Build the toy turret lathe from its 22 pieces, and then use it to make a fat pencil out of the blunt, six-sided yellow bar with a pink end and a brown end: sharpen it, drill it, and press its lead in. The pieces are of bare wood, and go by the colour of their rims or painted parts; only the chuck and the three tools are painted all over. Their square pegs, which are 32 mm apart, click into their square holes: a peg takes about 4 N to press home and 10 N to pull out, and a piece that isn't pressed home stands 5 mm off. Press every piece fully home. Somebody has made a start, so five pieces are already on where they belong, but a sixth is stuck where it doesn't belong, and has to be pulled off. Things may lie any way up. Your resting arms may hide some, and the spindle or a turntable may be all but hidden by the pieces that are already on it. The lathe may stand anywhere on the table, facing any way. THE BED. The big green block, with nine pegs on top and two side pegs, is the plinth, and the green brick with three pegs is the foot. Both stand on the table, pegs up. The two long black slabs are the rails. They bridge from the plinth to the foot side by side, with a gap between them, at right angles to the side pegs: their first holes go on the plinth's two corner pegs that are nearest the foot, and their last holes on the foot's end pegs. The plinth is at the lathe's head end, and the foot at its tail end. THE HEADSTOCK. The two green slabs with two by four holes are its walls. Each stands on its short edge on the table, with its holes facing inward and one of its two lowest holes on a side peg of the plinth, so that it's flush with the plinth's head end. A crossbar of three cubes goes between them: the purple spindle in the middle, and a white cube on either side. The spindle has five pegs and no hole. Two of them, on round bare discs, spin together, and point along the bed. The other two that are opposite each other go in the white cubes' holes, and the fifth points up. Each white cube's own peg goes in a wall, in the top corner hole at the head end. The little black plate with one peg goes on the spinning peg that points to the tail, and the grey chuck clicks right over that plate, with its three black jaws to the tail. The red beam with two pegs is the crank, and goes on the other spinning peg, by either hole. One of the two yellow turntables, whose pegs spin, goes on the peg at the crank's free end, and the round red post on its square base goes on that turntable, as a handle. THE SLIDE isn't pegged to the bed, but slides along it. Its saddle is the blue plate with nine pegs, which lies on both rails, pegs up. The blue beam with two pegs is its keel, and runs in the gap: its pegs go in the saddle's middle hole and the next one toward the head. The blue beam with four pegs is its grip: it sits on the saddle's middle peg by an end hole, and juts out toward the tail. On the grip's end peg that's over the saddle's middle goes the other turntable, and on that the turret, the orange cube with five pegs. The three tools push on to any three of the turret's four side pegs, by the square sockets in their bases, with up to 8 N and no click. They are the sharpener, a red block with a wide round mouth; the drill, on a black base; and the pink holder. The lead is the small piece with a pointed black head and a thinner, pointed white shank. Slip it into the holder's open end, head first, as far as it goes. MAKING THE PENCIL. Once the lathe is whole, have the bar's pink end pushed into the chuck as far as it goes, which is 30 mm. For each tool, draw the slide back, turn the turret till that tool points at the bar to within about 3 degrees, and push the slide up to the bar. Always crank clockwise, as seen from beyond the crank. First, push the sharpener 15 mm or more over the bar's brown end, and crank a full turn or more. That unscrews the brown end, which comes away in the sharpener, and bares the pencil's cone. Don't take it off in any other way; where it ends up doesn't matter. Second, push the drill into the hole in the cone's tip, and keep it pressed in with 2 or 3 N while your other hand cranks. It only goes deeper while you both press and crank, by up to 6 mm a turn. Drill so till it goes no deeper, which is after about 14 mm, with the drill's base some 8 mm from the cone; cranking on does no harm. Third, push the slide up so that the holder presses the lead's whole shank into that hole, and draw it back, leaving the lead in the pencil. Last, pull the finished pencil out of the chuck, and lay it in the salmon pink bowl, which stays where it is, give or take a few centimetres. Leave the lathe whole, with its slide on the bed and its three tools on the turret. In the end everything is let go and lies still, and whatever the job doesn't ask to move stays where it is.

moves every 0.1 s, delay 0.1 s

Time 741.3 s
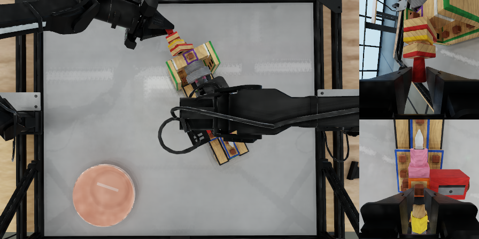C589 R521647254500600496410498456013 L488646310589544489455587479018

R499500502 L495514497
R499500502 L496514497
R499500502 L499514499
R499500502 L502513500
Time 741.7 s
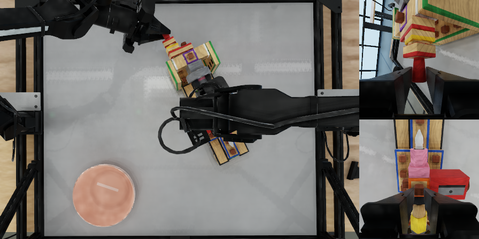C589 R521647254500600496410498456013 L486652310589544489455587478018

R499500502 L503511500
R499500502 L502509501
R499500502 L504507501
R499500502 L505505502
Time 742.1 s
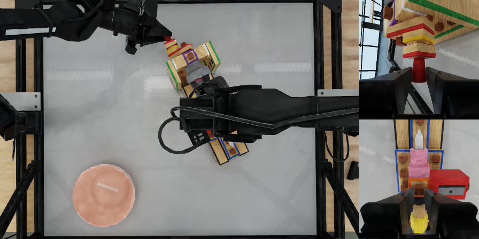C589 R521647254500600496410498456013 L487656310589544489455587479018

R499500502 L505505501
R499500502 L505504502
R499500502 L504504501
R499500502 L504503501
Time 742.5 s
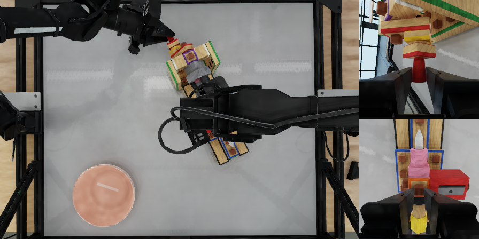C589 R521647254500600496410498456013 L489658311589544489455587478018

R499500502 L503502501
R499500502 L503502500
R499500502 L504501501
R499500502 L505501501
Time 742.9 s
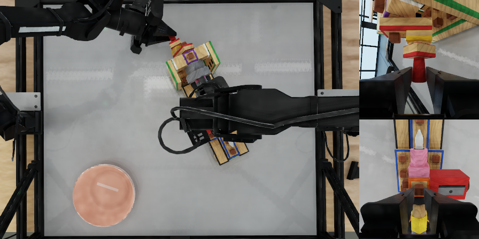C589 R521647254500600496410498456013 L490658312589544489455587479018

R499500502 L505501501
R499500502 L504500501
R499500502 L504500501
R499500502 L505500502
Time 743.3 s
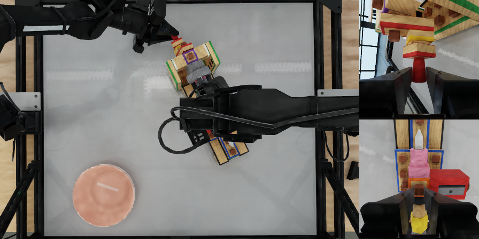C589 R521647254500600496410498456013 L492659312589544489455586478018

R499500502 L505500501
R499500502 L505499501
R499500502 L503499500
R499500502 L502499500
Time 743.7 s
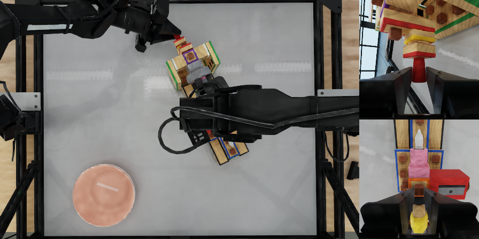C589 R521647254500600496410498456013 L493659313589544489455586479018

R499500502
R499500502
R499500502
R499500502
R499500502
R499500502
R499500502
R502500497 L500499501
R504500491 L499499502
R505500488 L499500502501499500490
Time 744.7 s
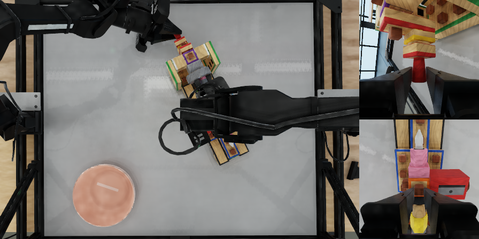C589 R521647254498600498410498456013 L493659313589544489455586478018

R506500486 L499500503
R507500485 L499500503
R507500485 L498500503
R507500485 L499500502
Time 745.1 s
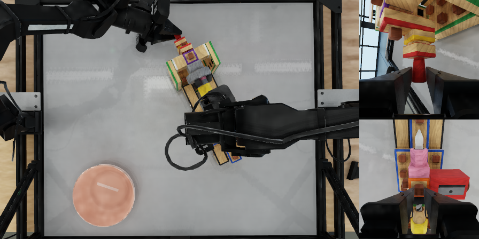C589 R523647249498600499410498456013 L493659313589544489455587479018

R506500486 L499500502
R504500490 L499500502
R504500492 L499500502
R505500490
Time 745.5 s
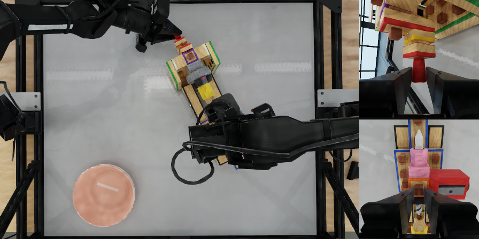C589 R525647246498600499410498456013 L493659313589544489455587479018

R505500489
R504500491499501499490
R504500492
R504500492
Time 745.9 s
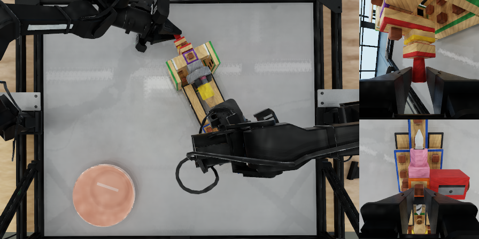C589 R526647243499600499409499458013 L493659313589544489455587479018

R503500492
R503500494
R502500496500477500490
R501499497501454500490
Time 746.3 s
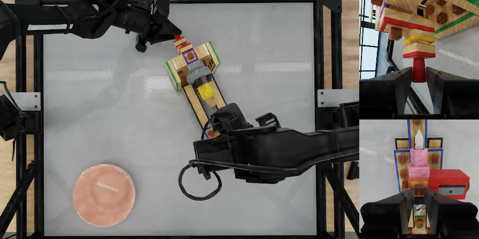C589 R527647241499600499413499451013 L493659313589544489455587479018

R501500498501442500490
R501500498501444500490
R501500499501444500490
R501500498501443499490
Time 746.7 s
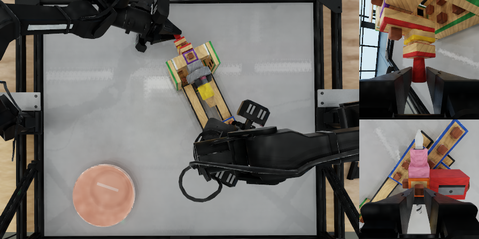C589 R527647240500600498476498403013 L493659313589544489455587479018

R501500498501444500490
R501499498501444500490
R501499498502443500490
R501499498502443500490
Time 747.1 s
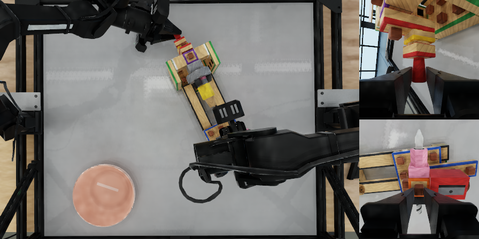C589 R526647240501600499552499415013 L493659313589544489455587479018

R501500499501444500490
R501500499501444499490
R501500498501443499490
R501499498501443500490
